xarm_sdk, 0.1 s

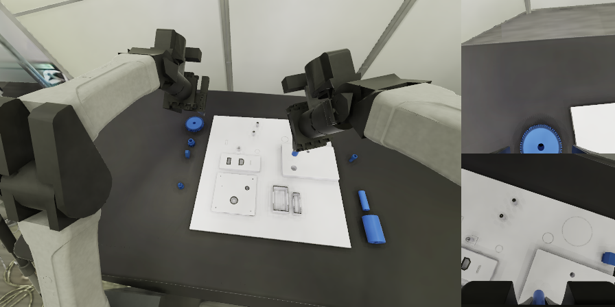R 408 -120 97, 48 15 -86, 30 -95 0, 13. L 547 187 70, 56 -6 -83, -11 -99 0, 74. Camera 123 10 512, 53 8 -84, 8 -100 -4
right.set_servo_cartesian([407.7, -120.3, 96.6, 179.9, -30.5, 17.7])
right.set_gripper_position(147)
left.set_servo_cartesian([546.6, 187.2, 69.7, -180.0, -34.1, -6.3])
left.set_gripper_position(850)

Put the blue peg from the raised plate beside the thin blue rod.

right.set_servo_cartesian([405.8, -121.2, 93.6, 179.9, -30.1, 17.6])
right.set_gripper_position(14)
left.set_servo_cartesian([546.9, 187.2, 69.9, -180.0, -34.2, -6.3])
